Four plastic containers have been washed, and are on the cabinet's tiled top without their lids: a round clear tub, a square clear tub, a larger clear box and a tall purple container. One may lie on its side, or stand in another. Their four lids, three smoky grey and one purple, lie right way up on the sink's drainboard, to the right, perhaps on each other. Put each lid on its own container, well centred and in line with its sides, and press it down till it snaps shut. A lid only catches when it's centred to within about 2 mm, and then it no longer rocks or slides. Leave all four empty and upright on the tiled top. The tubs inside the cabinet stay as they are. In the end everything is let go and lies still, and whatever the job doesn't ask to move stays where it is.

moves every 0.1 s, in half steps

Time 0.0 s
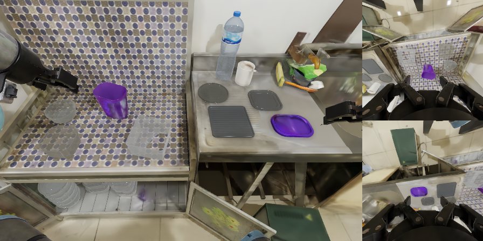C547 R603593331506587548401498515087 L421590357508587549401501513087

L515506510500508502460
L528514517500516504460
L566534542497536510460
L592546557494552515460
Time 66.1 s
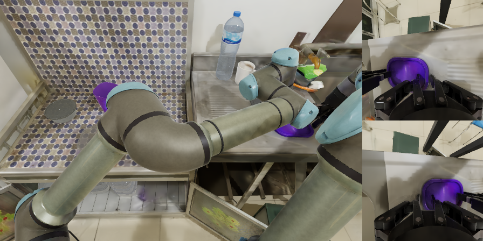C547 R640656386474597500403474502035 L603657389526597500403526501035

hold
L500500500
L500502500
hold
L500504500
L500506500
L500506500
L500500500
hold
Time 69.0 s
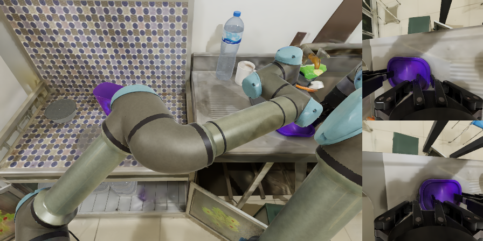C547 R638654386475597500403475502036 L605655389525597499403525501035

R492466501 L506464497
R492462501 L506456497
R492462501 L506456497
R492474501 L506466497
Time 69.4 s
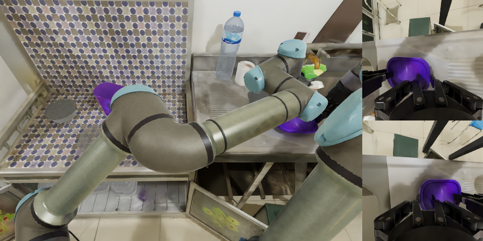C547 R638648386475597500403475502036 L605650389525597499403525501035

R492486501 L506480497
R492498501 L506490497
R492498501 L506490497
R492498501 L506490497
R492498501 L506492497
R492498501 L506492497
R492498501 L506492497
R492498501 L506492497
R492498501 L507492495
R492498501 L507492495
R492498501 L506492497
R477498505 L492492501
R463498508 L477492505
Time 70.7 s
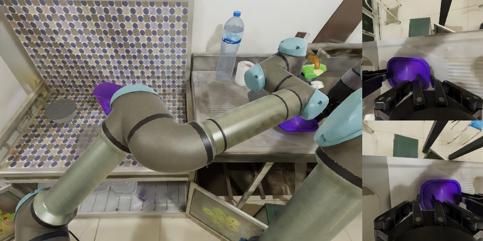C547 R637647387475597500403475502036 L604649389525597499403525500035

R425496520502504502500 L441490519500504496500
R400496527502506502500 L416488529500508496500
R375496534502508504500 L391488538500510496500
R371496534500506504500 L385488537500508498500
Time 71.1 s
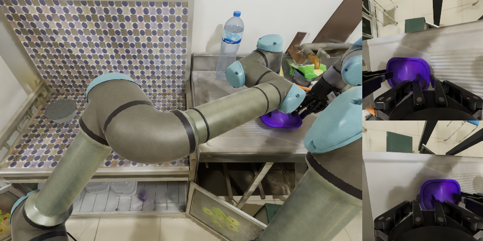C547 R621647392474597502404474505036 L588649395525597498403525504035

R367496535499506506500 L383486539500508498500
R365496535500506504500 L383486541500508498500
R367496535501508506500 L383488541500508496500
R365496535501508506500 L383488539500508496500
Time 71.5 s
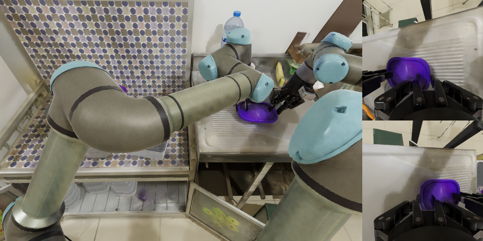C547 R598646398472596503404472510036 L565649403525597497404526508035

R365496535501508506500 L383488539502508496500
R367496535501506506500 L383488541502508498500
R365498535501506506500 L383488541500508498500
R365498535501506508500 L383488541500508498500
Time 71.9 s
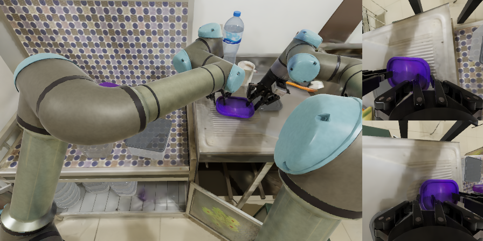C547 R576646404470595505406469514036 L543648411525597496404526513035

R367496537501508506500 L383490539500508498500
R367496537501508508500 L385490537500508498500
R367496537501506506500 L385490539500508498500
R365496537501506508500 L383490539500508498500
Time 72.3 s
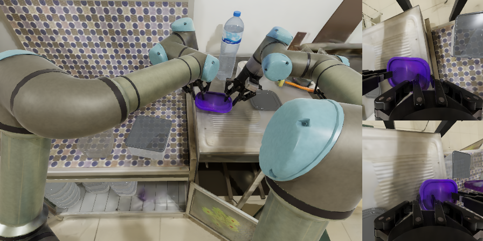C547 R553646411467594506408466518036 L521648419525597495405525517035

R365496535501506508500 L383490539500508498500
R365496535503508508500 L383490539500508498500
R367494535503506506500 L385490539500508498500
R367494537503506506500 L385490539500508498500
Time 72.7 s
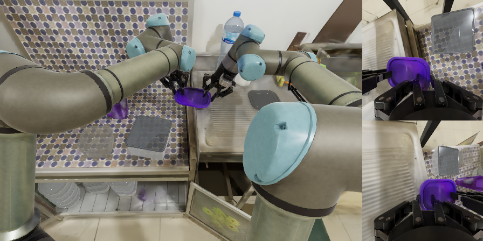C547 R530645417464593509410463522036 L498647426525597494406525521035

R367494537501506506500 L385490539500510496500
R365496535501506506500 L385492539500510498500
R365496535501506506500 L385496541498508498500
R365496535501506506500 L387496541498508498500
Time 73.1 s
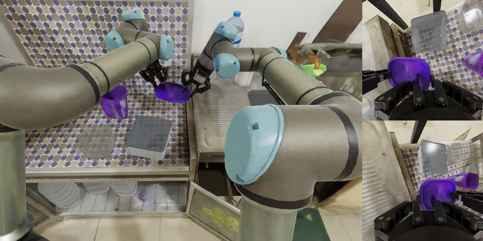C547 R508645424462592511412460526036 L476646434525597493407526526035

R365496535501508506500 L385496541500508498500
R365494535501508506500 L387496539500508498500
R373494534504506504500 L393496538500508498500
R378494532504504504500 L397498537498508498500
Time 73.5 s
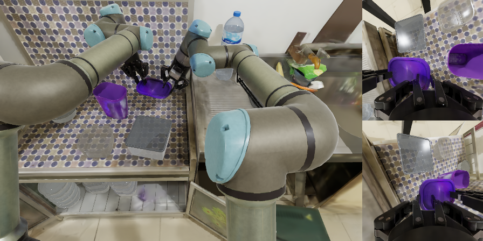C547 R486644430460591514414458530036 L454646442525597492408526530035

R401496525502504504500 L420498529498506498500
R415496520 L435498523498504498500
R442496514502502502500 L462498514
R457496509 L475498509
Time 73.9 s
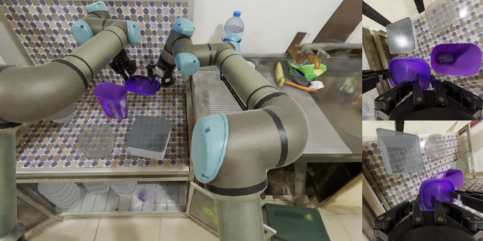C547 R473644434460590515415457532036 L442645446525597491409526532035

R477498503 L496500502
R486496500
R490496499 L510500497
R490496499 L510498497
R490496499 L510498497
R490496497 L510498497
R490496497 L510498497
R490496497 L510498497
R478498498 L494500497
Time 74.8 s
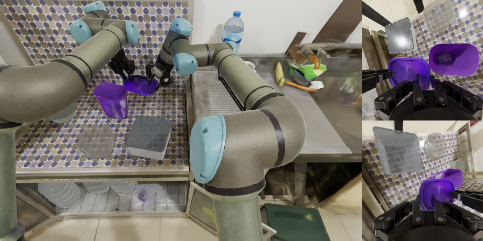C547 R472644434460590516415457532036 L440646446525596491409526532035

R464498498 L480502498
R426502498 L440506499
R398506498 L412508498
R371510497 L386512497
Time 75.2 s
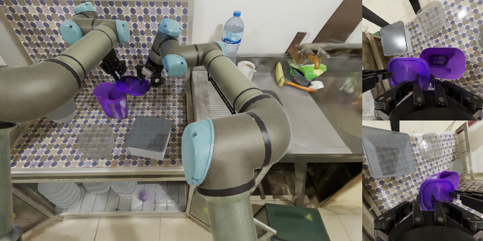C547 R459645434460590516416457531036 L428647446525596491409526532035

R367512497 L381510499
R373512498 L386512497
R382512497 L396512498
R408512498 L422516497
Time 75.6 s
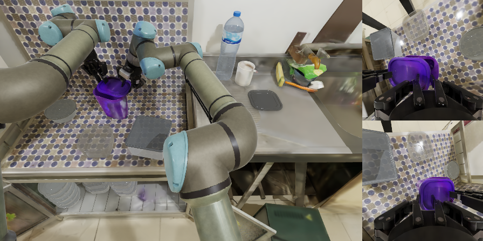C547 R438648434460590516416457531036 L407649446525596491409526532035

R428514498 L442516499
R462514498 L474516499
R478512498 L492514499
R492506497 L506508499
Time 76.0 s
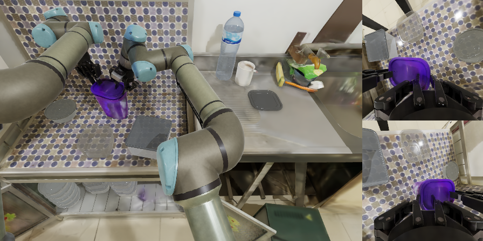C547 R432650434460590516415457532036 L400651446525596491409526532035

R492498497 L506504499
R492498497 L506502499
R492498497 L506500499
R494496497 L506500499
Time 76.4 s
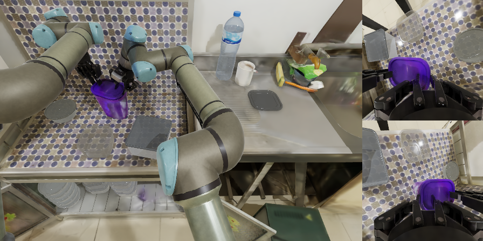C547 R432651434460590516415457532036 L400652446525596491409526532035

R494496497 L506500499
R494494497 L506500499
R494492499 L506500499
R494492499 L506500499
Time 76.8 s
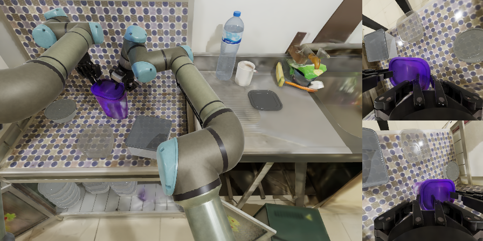C547 R432651434460590516415457532036 L400652446525596491409527532035

R494492499 L506500499
R494496497 L506500499
R494496497 L506500499
R494498497 L506500499
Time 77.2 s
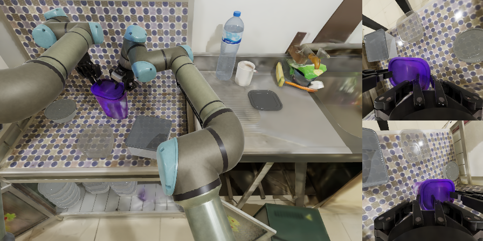C547 R432651434460590516415457532036 L400652446525596491409527532035

R494496497 L506500499
R494496497 L506500499
R494494497 L506500499
R494492499 L506500499
R494492499 L506500499
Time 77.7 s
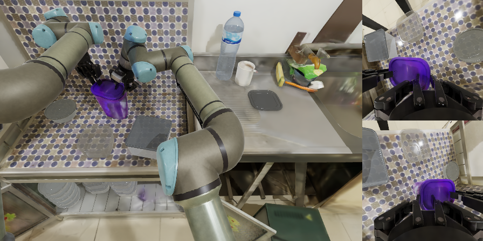C547 R432651434460590516415457532036 L400652446525596491409527532035

R494494499500498502500 L506502497
R494502497 L506504497
R494504497 L506508497
R494506499 L506506497
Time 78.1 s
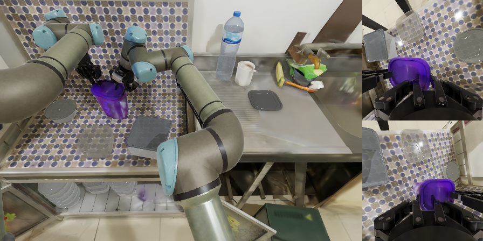C547 R432652434460590515415457531036 L400653446525596491409527532035

R494502499 L506508499
R494502499 L506506499
R494506497 L508506499
R494504497 L508510497
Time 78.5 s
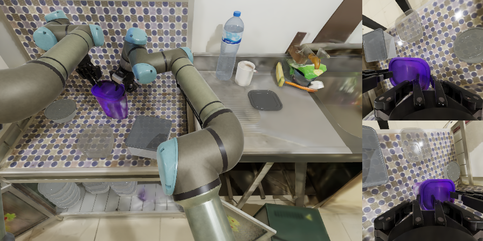C547 R432653434460590515415457531036 L400654446525596491409526532035

R494504497 L508512497
R494504499 L506512497
R494502499 L506510499
R494502499 L506510499
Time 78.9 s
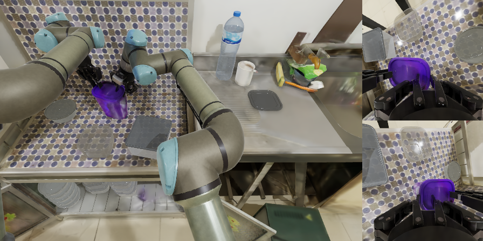C547 R432655434460590515415457531036 L400656446525596491409526532035

R494504499 L508508499
R494502497 L508508497
R494502497 L508506497
R494502497 L508506497
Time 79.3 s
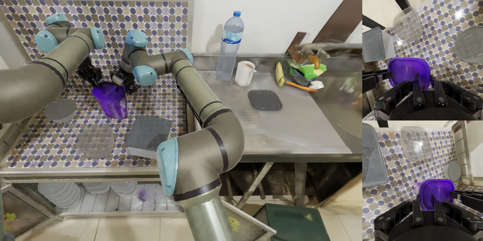C547 R432655434459590515415457531036 L400656446525596491409526532035

R494500497 L508504497
R494500497 L508504497
R494500497 L508504497
R494502497 L508504497
R494500497 L508504497
R494502497 L508504497
R498498496 L504502498
R503496494 L502500500
R511480491 L494486503
R519464492 L483470506
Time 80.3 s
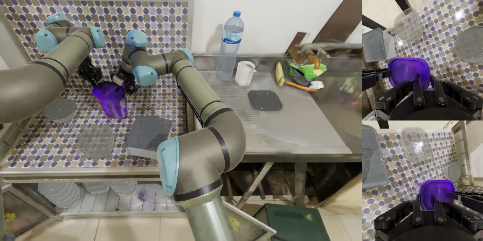C547 R432654433459590515415456531035 L400655447525596490409527533035

R535438492498506500490 L474444499500498500500
R545424493496512500490 L471430491500496502500
R581436493492534501491 L461434453501492506500
R611460495488552503500 L452442424503486510500
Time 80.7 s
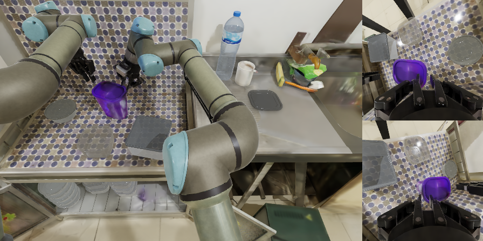C547 R443643432461591517420458543025 L394645442524597491408525530035

R644486494483572504500 L445462385503482512500
R652490495483578504500 L442470375502480514500
R660498494483582504500 L439478364502480514500
R657496496481582504500 L439478366502478516500
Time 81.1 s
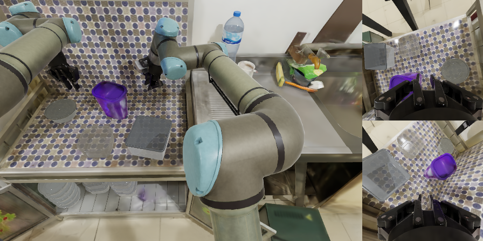C547 R470642431469592524451463579025 L384640420516599494403517518035

R659496496481582504500 L439478366504478517500
R657498496481582504500 L439478366504478517500
R658498494484580502500 L442480373504480515500
R658498494482582502500 L443480379503482512500
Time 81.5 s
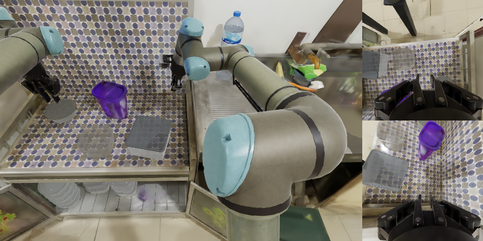C547 R498642430480594526498473596025 L373637396507600498400507506035

R658498492481580504500 L455484400503484510500
R660500492481582504500 L461486415501486510500
R658500492481580504500 L476490447501492506500
R658500492482582502500 L482492464502494504500
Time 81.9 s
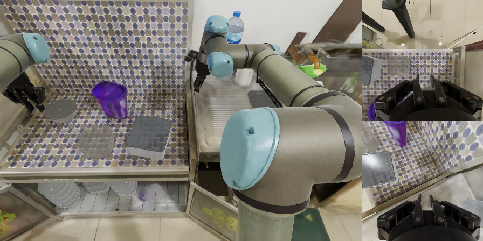C547 R526643429491597522547485587025 L367635383502600498400502498035

R658500492481582504500 L494496483
R658498492484582502500 L497498492
R658498492481582504500
R658498492481582504500
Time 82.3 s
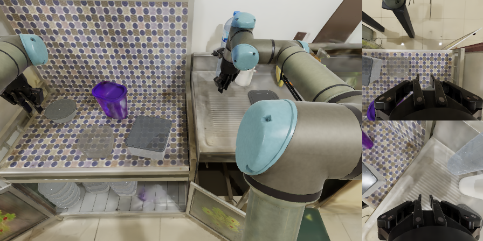C547 R555643427498599513584494554025 L366635381501600499400501497035

R650500495483578504500
R642504494484572502500
R615502495486560502500
R597502495488550503500
